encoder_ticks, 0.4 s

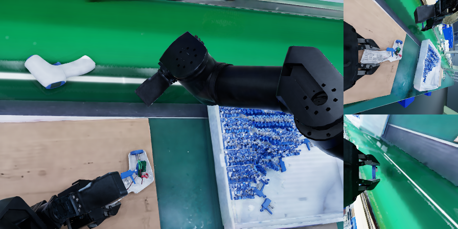R joints -84 -2 143 -60 -10 31 47, 580 -171 21, 35 -42 -84, 78 63 1, 43. L joints 13 41 -35 -130 3 44 -30, 259 47 23, 24 -67 -70, -94 -34 1, 42. Camera 163 196 856, 30 -33 -89, -10 -94 32
1096,2023,3670,1361,1939,2401,2587,43,2193,2517,1644,568,2077,2544,1708,42

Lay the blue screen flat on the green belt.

1167,2016,3611,1425,2037,2380,2621,61,2193,2517,1644,568,2077,2544,1708,0
